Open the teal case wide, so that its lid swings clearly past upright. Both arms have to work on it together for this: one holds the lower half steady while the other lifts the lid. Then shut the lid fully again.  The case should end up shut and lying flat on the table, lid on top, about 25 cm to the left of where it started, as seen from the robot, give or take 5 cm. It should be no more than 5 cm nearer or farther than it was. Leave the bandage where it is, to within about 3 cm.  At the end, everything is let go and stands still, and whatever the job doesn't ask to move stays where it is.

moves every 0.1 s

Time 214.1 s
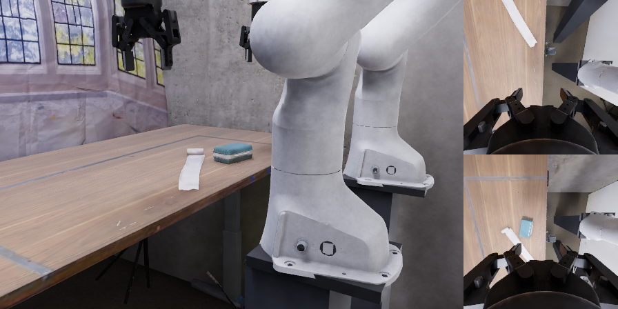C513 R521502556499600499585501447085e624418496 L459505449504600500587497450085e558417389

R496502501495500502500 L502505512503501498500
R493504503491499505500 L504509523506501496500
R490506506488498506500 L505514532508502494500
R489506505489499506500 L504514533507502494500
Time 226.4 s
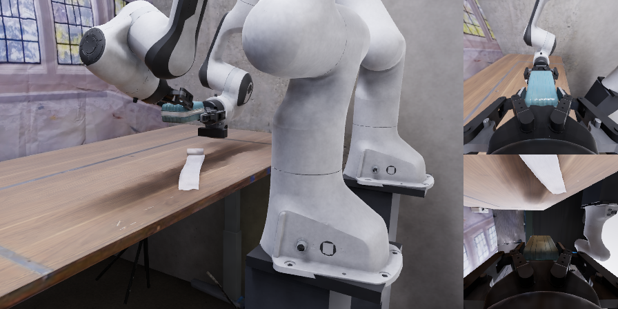C513 R469537528461500408592500461069e540437545 L464528517536542583592499461069e509413422

L499497501496500493490
L498496501494500487490
L497495502493500483490
L496495502493500481490
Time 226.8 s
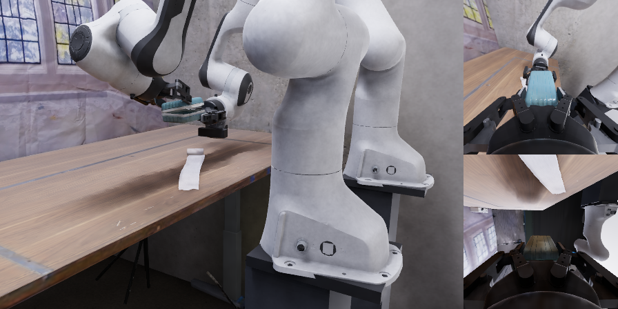C513 R469537528461500408592500461069e540437545 L463526517544541580590477463069e507414423

L496495502493501482490
L496495502493501482490
L496495502492501482490
L496496502492501482490
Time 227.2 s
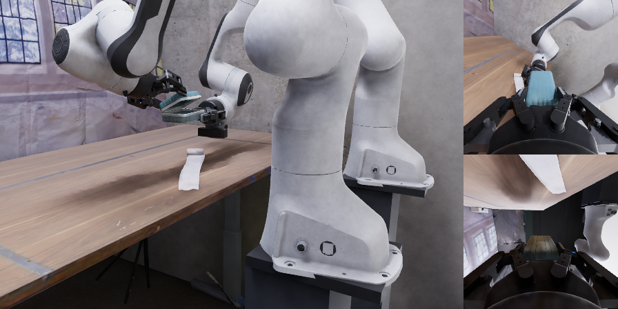C513 R469537528461500408592500461069e540437545 L461524518553537576582453466069e502416426

L496496502492501482490
L496497502493501481490
L497497502493501482490
L497497502493501482490
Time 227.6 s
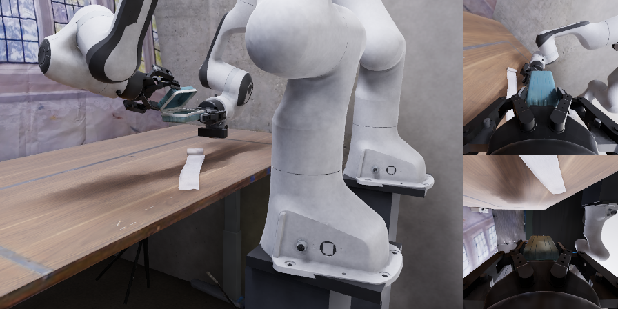C513 R469537528461500408592500461069e540437545 L459522519563529572563427474069e494421430

L497497502493501482490
L496498502493501481490
L496498502493501481490
L497498502493502481490
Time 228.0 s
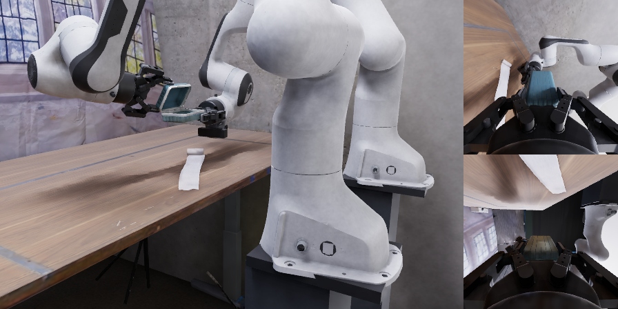C513 R469537528461500408592500461069e540437544 L456522520569519570541410484069e487426433

L497498502493502481490
L497499502493501481490
L497499502494501482490
L497499502494501482490
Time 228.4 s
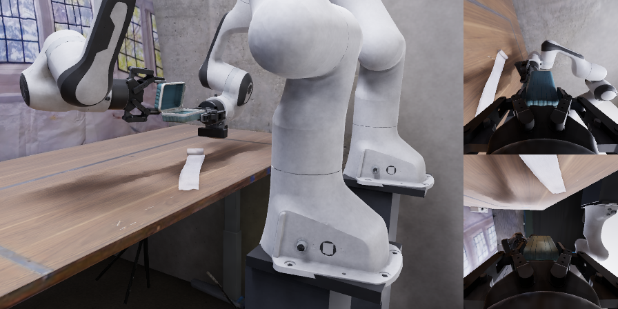C513 R469537527461500408592500461069e540437544 L453522521573508568516401495069e480432436

R499501502 L497499502493501481490
R499501502 L497500502493501481490
R499501502 L497500502494501481490
R499502502 L498501502494501481490
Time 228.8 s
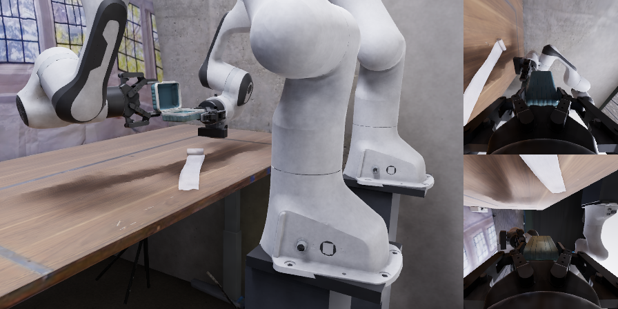C513 R469537527461499408592500461069e540437544 L451523522573496568489401506069e474439438

R499502502 L498501502494501481490
R499502502 L500499501497501489490
R499502502 L500499501497501489490
L499499502495501484490
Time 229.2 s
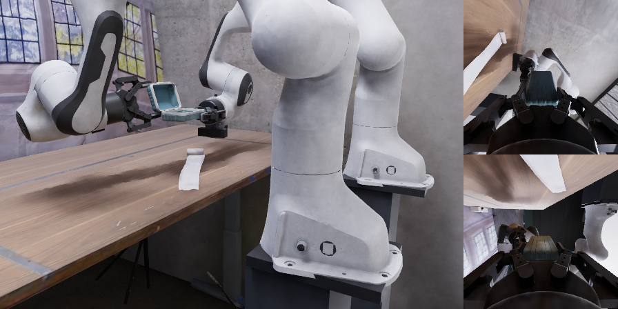C513 R469537527461499408592500461069e540437544 L449524523572489569473405513069e471442438

R499502502 L500500501498501488490
R499503502 L501501501498501488490
L500499501494501484490
R499502501 L501500500497501488490
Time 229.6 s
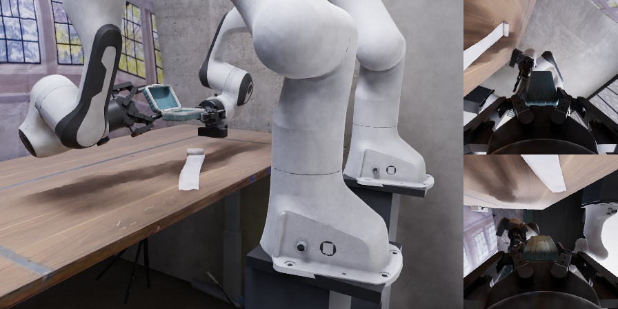C513 R469537528461499408592500461069e540436544 L448526524568480570453414521069e467447439

R499503501 L503498500501501496490
R499502501 L503495500
R499502501 L503496500
R500503501 L504497500
R500503501 L504497500
R500503501 L504497500
R500503501 L503497500
R500503501 L503497500
R500503501 L505494499504501507490
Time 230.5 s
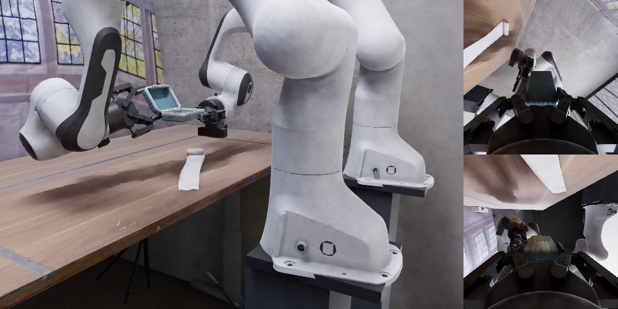C513 R469537528461500408592500461069e540436544 L448526524568479570453414520069e467447439

R500503501 L507492498508501515490
R499502501 L508491498508501518490
R500502500 L509492497508500517490
R500503501 L510494497508500517490
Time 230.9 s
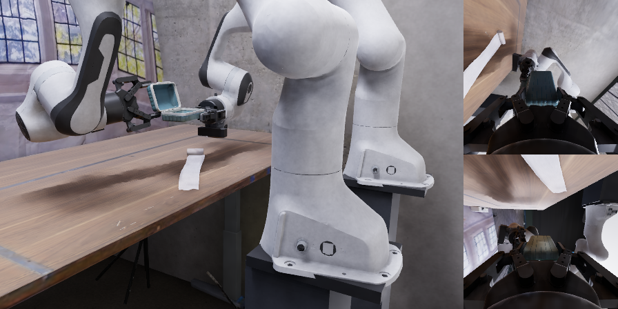C513 R469537528461499408592500461069e540436544 L450524523573490568478403510069e471442438

R500503501 L510494497508501517490
R500503501 L510495497508501517490
R500503501 L510496497508501517490
R500502500 L511496496508500518490
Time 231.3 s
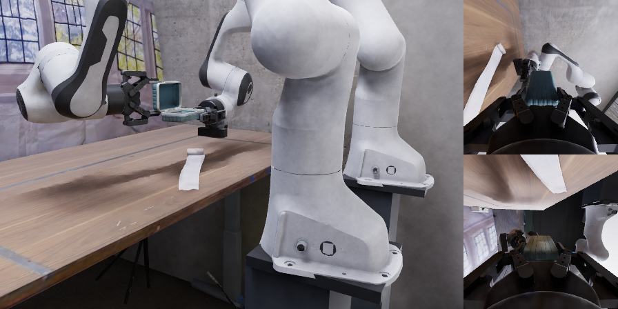C513 R469537528461500408592500461069e540436544 L452522522574502567505400499069e476436436

L511496496508500518490
L511497496508500517490
R500502501 L511498497508501517490
R500502501 L511499497508501517490
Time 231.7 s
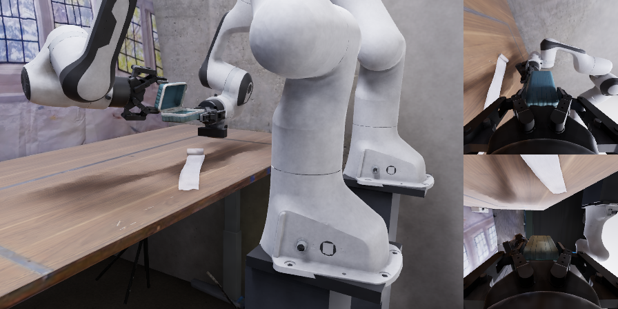C513 R468537528461500408592500461069e540436544 L455522521572515568531406487069e483429434

L511499497507501517490
L511500496507500518490
L511501496508500518490
L511502497507500517490
